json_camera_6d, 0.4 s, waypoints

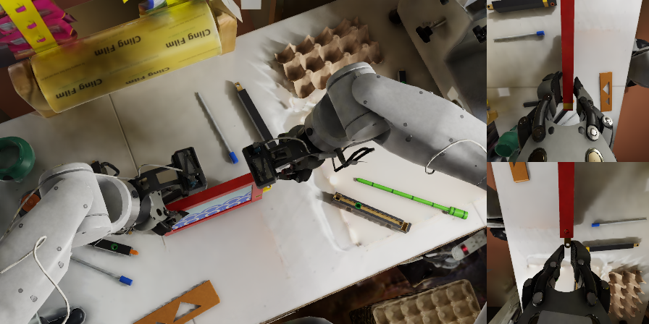R 59 18 971, -47 44 77, -37 -88 28, 11. L -114 79 932, 46 8 88, 38 88 -28, 19. Camera 1063, 0 -30 -95
{"right": {"position": [0.059, 0.018, 0.971], "rotation": [-0.801, 0.154, -0.579, -0.373, -0.885, 0.280], "gripper": 0.011}, "left": {"position": [-0.114, 0.079, 0.932], "rotation": [0.803, -0.459, -0.381, 0.375, 0.885, -0.276], "gripper": 0.019}}

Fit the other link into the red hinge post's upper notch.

{"right": {"position": [0.057, 0.019, 0.971], "rotation": [-0.800, 0.156, -0.579, -0.375, -0.884, 0.280], "gripper": 0.024}, "left": {"position": [-0.114, 0.079, 0.932], "rotation": [0.802, -0.460, -0.381, 0.376, 0.885, -0.276], "gripper": 0.003}}
